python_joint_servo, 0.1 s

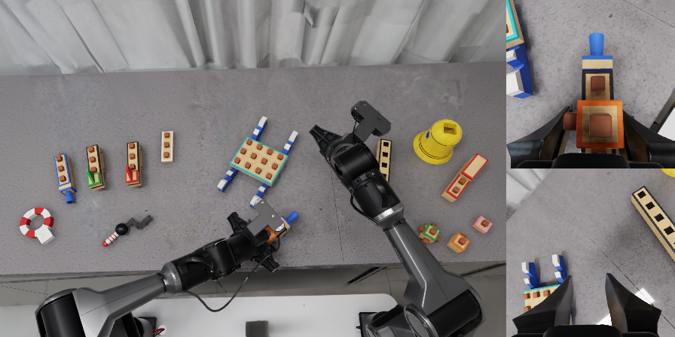R joints 29 86 -90 -21 71 75, 363 -188 181, 54 -11 -84, -61 -73 -29, 34. L joints -62 85 -58 14 34 -20, 207 -27 38, 36 -42 -83, -79 -61 -4, 43. Camera -6 -8 888, 42 1 -91, -2 -100 -2
right.servo_j([0.510, 1.493, -1.568, -0.369, 1.239, 1.310])
right.gripper.move(0.034)
left.servo_j([-1.081, 1.481, -1.004, 0.251, 0.585, -0.344])
left.gripper.move(0.043)

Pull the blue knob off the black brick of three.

right.servo_j([0.432, 1.423, -1.532, -0.075, 1.175, 1.174])
left.servo_j([-1.041, 1.414, -0.905, 0.173, 0.385, -0.096])
left.gripper.move(0.000)
